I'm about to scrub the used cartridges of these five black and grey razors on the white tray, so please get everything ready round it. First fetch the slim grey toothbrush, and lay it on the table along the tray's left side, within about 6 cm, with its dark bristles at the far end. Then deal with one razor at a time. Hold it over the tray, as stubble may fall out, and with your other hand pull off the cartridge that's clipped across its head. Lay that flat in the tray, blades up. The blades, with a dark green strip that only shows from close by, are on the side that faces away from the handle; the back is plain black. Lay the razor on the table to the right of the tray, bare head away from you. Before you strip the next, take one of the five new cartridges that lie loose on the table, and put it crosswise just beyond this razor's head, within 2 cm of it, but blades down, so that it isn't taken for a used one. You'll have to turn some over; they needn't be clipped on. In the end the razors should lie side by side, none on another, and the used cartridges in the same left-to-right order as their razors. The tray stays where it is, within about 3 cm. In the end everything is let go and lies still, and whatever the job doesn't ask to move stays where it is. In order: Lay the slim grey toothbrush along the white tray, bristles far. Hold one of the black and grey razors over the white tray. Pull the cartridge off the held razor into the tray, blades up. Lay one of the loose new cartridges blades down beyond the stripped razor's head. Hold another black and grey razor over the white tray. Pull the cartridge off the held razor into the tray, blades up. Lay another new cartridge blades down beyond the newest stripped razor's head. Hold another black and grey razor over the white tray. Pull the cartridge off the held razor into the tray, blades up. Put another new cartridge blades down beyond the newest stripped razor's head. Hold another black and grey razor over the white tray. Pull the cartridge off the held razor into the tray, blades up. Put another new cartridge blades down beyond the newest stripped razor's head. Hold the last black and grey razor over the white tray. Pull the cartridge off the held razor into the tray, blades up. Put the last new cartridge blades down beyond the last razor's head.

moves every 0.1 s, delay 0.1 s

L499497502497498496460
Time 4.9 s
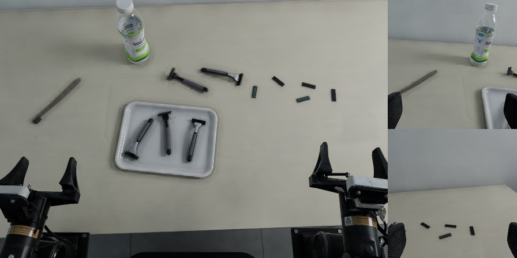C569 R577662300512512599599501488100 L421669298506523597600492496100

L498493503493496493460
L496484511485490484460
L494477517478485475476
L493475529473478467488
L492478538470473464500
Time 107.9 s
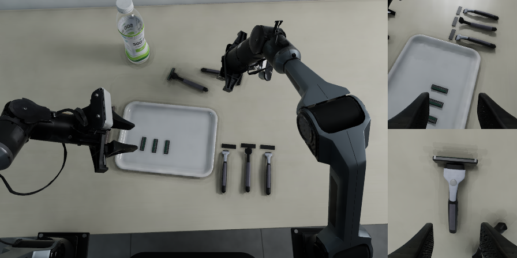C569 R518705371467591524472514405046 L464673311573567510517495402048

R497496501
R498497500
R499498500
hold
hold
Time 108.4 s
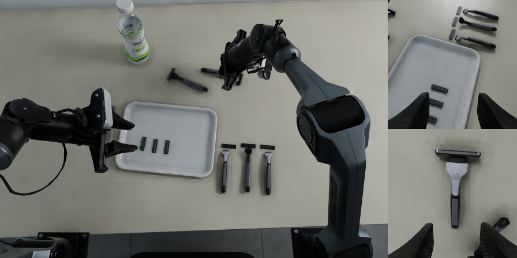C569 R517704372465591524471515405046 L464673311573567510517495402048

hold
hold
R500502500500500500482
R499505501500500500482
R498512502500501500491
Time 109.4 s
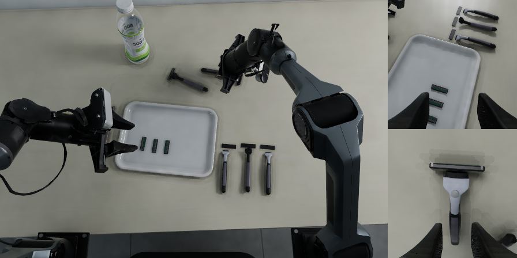C569 R517711372466591523470513405029 L464673311573567510517495402048

R495506504
R496503504
R496501503
R497501503
R497501502
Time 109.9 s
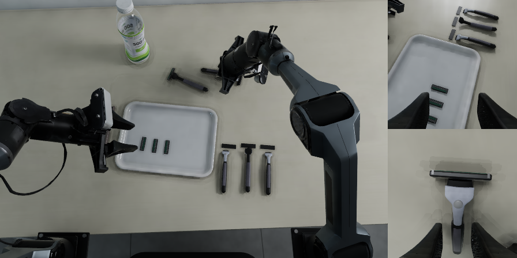C569 R517713373466591524470513406029 L464673311573567510517495402048

R497501502
R497501501
R498501501
hold
hold
hold
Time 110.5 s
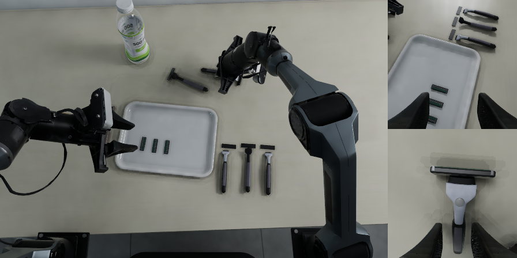C569 R516714374466591525470514406029 L464673311573567510517495402048

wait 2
R500500500500501500471 L500500500500501500516
R500500500500501500471 L500500500500500500516
R501500500500501500486 L500500500500500500509
R501500499500501499489
R501500499500500499489
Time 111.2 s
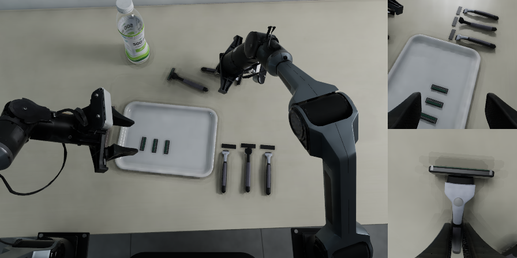C569 R516713374466591525470515406012 L464673311573567510517495402063

R501500499500500500489
R501496498
R500492498
R498482494501496499490
R497473491502492498490
R494469483506478496490
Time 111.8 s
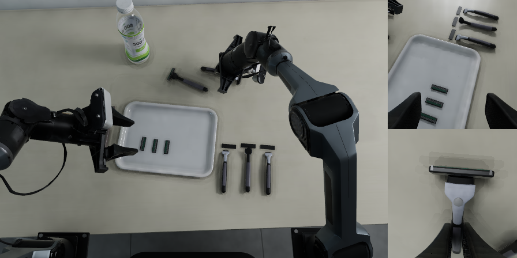C569 R515711374465590526470515406012 L464673311573567510517495402063

R490471477510466494490
R486478471515453493490
R483483467517446493490
R481485466519442494490
R481485466520441495490
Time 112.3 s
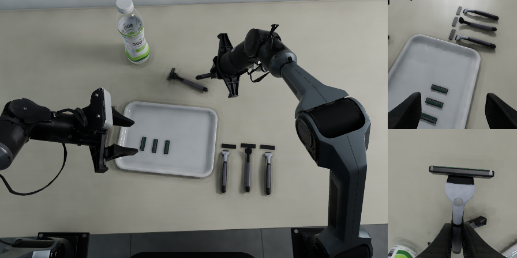C569 R511703365460589521523532408012 L464673311573567510517495402063

R481485466522441497490
R481484466523441498490
R481485466525442500490
R481486466525442501490
R481487466526443503490
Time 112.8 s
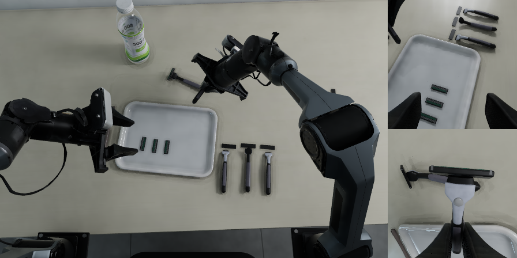C569 R505699353451586512580550466012 L464673311573567510517495402063

R481488466527443504490
R481488466528443506490
R481488466529444507490
R481489466530445508490
R481489466530445510490
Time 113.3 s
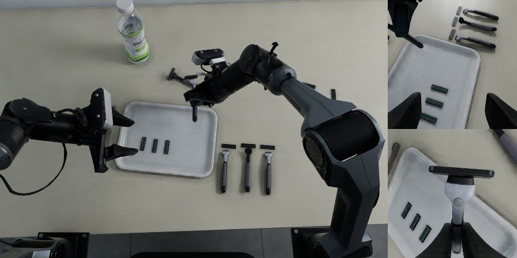C569 R498696342441581500571551549012 L464673311573567510517495402063

R481490465531446511490 L504500505500501500500
R481490465531446513490 L508499509501502501500
R482491466530450514490 L518499520502504502500
R482491468529452515490 L527500529503506503500
R486491474523464512490 L531506531504505503500
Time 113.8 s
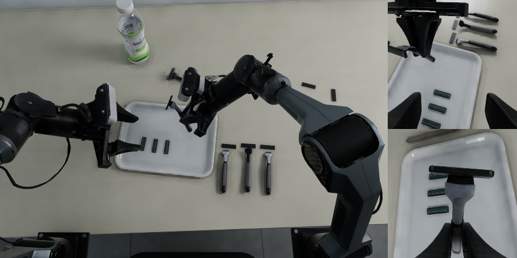C569 R490695330435575487508524597012 L468672314574567508514496401063

R489491480516473510490 L530511529504503503500
R494492487508485506490 L525516520502501503500
R496493491503492504490 L521516513
R498494495500497503490 L515513508
R499494495499498502490 L511510507
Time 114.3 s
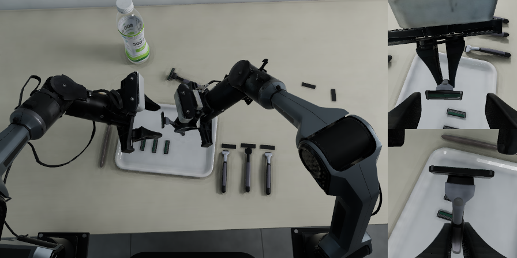C569 R487694325433572482479505598012 L478677321572569505508499400063

R499494495 L507506506
R499494495 L504504505
R499495496 L502503504
R499496498 L502502504
R500498499 L502502504
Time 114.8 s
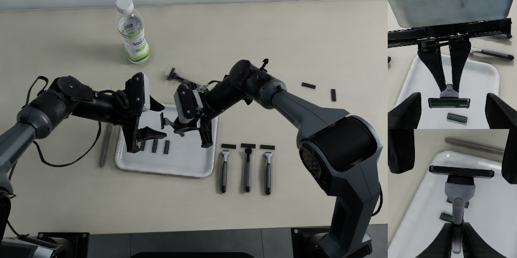C569 R486693324433571480477506597012 L480678321572569506509499400063

L502502503
L501501503
hold
hold
hold
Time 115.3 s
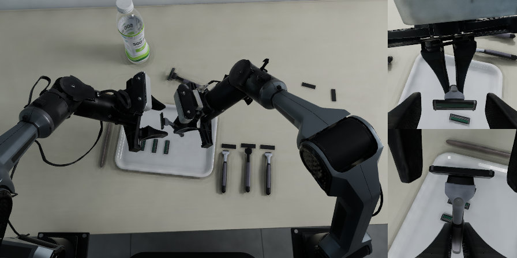C569 R486692324432571480477506597012 L480679322571570507510499401063

hold
hold
L500500500500500500460
L500500500500500500460
L500500499500500500460
L500500500500500500463
